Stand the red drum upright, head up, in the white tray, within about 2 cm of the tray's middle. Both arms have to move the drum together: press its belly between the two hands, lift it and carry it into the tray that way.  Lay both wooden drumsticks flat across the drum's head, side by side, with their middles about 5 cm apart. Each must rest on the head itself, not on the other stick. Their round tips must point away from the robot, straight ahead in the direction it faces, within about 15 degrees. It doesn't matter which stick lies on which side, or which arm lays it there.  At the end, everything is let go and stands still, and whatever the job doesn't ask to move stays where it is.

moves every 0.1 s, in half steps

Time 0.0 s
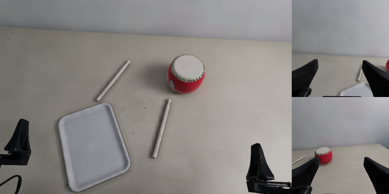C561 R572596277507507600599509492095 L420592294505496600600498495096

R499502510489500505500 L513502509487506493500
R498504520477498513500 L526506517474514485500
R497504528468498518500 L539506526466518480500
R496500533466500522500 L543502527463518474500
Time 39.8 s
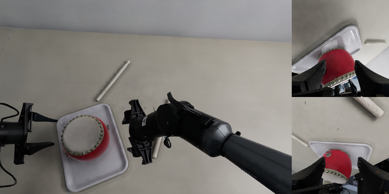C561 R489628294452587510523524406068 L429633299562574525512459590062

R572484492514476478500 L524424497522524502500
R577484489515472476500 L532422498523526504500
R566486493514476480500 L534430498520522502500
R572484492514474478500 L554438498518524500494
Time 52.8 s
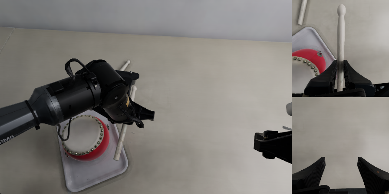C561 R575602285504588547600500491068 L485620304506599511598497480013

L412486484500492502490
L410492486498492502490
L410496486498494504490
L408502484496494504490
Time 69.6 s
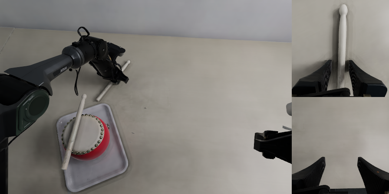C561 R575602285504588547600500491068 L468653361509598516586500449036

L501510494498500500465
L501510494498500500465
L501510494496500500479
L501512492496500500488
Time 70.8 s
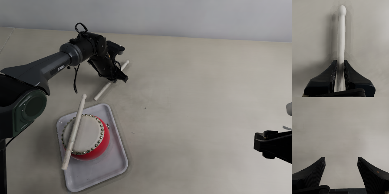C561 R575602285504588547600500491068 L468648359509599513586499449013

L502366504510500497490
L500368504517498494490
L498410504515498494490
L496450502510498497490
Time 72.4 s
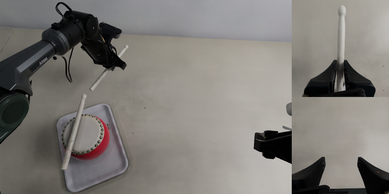C561 R575602285504588547600500491068 L469630359512597520586500449013

L503420494515474492490
L502402468513462491490
L498402446509456491490
L492438424499458494490
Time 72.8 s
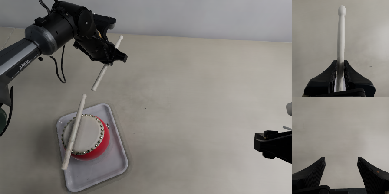C561 R575602285504588547600500491068 L470616354512595528594497467013

L487472415492460499490
L483494421490468501490
L481500420490474503490
L481500418490480503490
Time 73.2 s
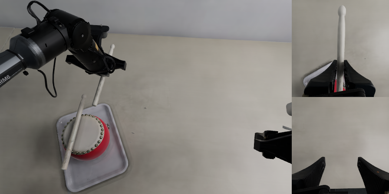C561 R575602285504588547600500491068 L468615340508597524599496484013

L483498417492482503490
L485498417492488503490
L483498415494494505490
L482498413495498507490
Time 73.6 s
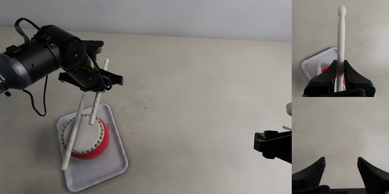C561 R575602285504588547600500491068 L466616325505598520599496490013

L487496439496498504490
L487498439496498504490
L484498431
L483500417497500506490
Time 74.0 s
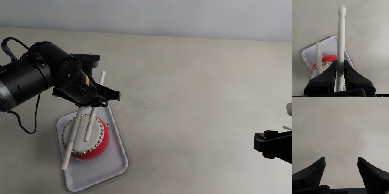C561 R575602285504588547600500491068 L464616314504598517600498491013

L485498439
L485504441
L485510441
L485512439
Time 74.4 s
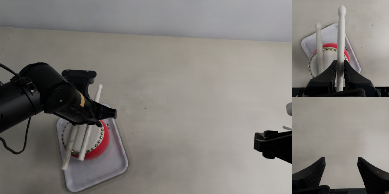C561 R575602285504588547600500491068 L463617303502599516600499491013

L489508457
L493514477
L497520490
L497524494
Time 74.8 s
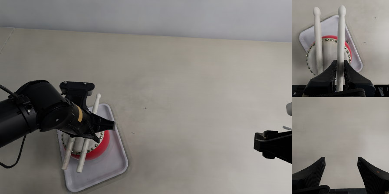C561 R575602285504588547600500491068 L462621297502599516600499491013

L498520498
L498516500
L498514502
L498514502
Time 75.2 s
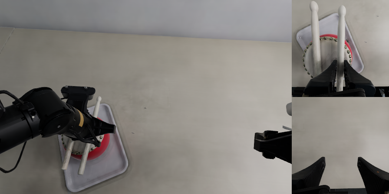C561 R575602285504588547600500491068 L462624297503599517600499491013

L496516504
L496516504
L496512504
L496510504
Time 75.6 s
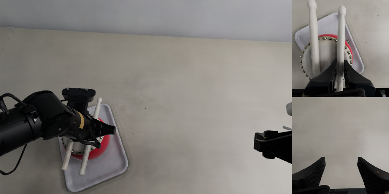C561 R575602285504588547600500491068 L462625297503598517600498491013

L496506504
L496504504
L496504502
L496504502
L496504502
L496504504
L496504504
L496504502
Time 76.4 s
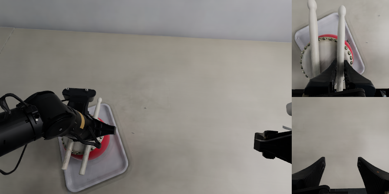C561 R575602285504588547600500491068 L462626297503598517600499491013

hold
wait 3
L498502502498500500522
L500502502498500500522
L500502500498500500517
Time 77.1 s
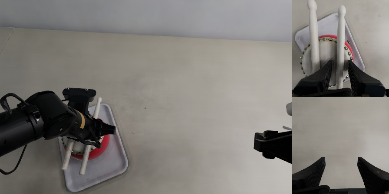C561 R575602285504588547600500491068 L461626297502598518600499491033

L500500500
hold
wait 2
L500490498
L500480500
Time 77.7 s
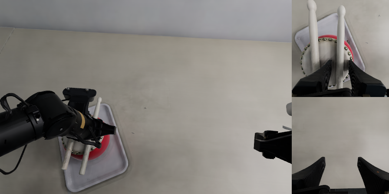C561 R575602285504588547600500491068 L462626297502598518600499490034

L500450500502500498500
L500422502506500495500
L489396493519498486527
L476382483528498479527
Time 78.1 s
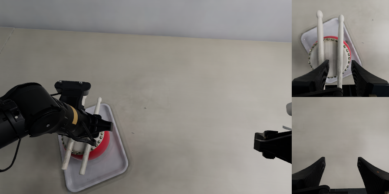C561 R575602285504588547600500491068 L461615297506597522599496490053

L458392468531498474533
L443408460532500476520
L454448469521500486510
L472476483511500495500
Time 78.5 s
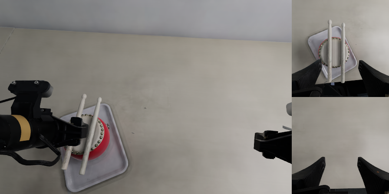C561 R575602285504588547600500491068 L455601292517592536598486489080

L487492495
L492496497
L494496499
L494496499
L494494499
L494494499
L494494499
L494494499
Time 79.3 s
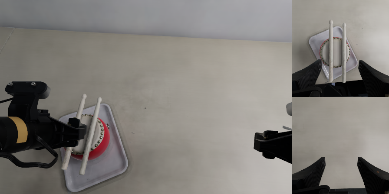C561 R575602285504588547600500491068 L454601291517592536598486489080

L496494498
L496496498
hold
hold
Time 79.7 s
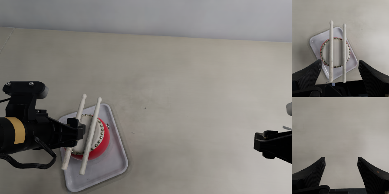C561 R575602285504588547600500491068 L454601291517591537598486489080

hold
hold
hold
hold
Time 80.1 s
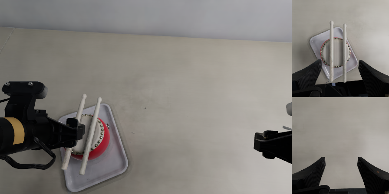C561 R575602285504588547600500491068 L453601291517591537598486489080

hold
hold
hold
hold
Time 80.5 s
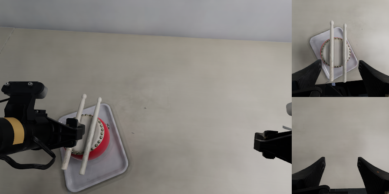C561 R575602285504588547600500491068 L453601291517591537598486489080

hold
hold
hold
hold
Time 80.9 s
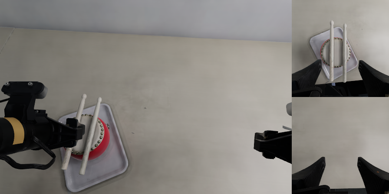C561 R575602285504588547600500491068 L453601291517591537598486489080

done
